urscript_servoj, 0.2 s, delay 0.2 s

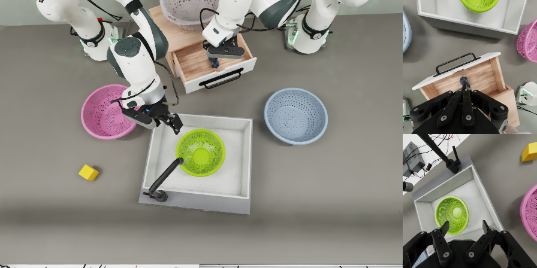R joints 64 15 -27 -119 6 151 66, 526 -126 208, 28 15 -95, -47 -84 -27, 89. L joints -47 -4 -12 -132 -15 130 -50, 234 60 245, -13 -15 -98, 2 -99 15, 0. Camera 843 23 1026, -34 -3 -94, 1 100 -4
servoj([1.1140, 0.2642, -0.4762, -2.0821, 0.1008, 2.6366, 1.1473]) # right
rq_move(1) # right
servoj([-0.8130, -0.0745, -0.2148, -2.2966, -0.2668, 2.2737, -0.8769]) # left
rq_move(255) # left

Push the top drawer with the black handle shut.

servoj([1.1200, 0.0841, -0.5281, -2.1673, -0.0027, 2.5653, 1.1481]) # right
servoj([-0.7997, -0.0835, -0.1687, -2.3225, -0.3561, 2.2933, -0.5808]) # left
